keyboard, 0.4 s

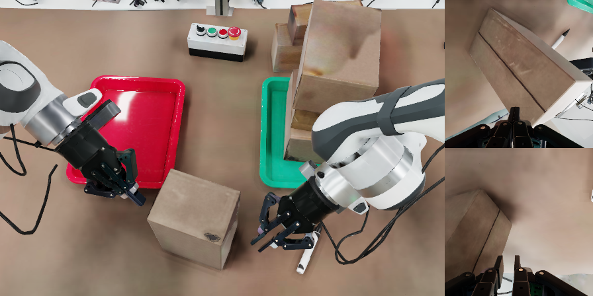R 76 752 206, -67 63 -39, 66 27 -71, 16. L -161 662 264, 65 58 -49, 75 -59 30, 0. Camera 860, 0 87 49, 100 0 0

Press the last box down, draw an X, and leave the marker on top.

R> d10 f3 s1 i5 q3 l9 z10 L> d4 r39 s10 i8 q6 l2
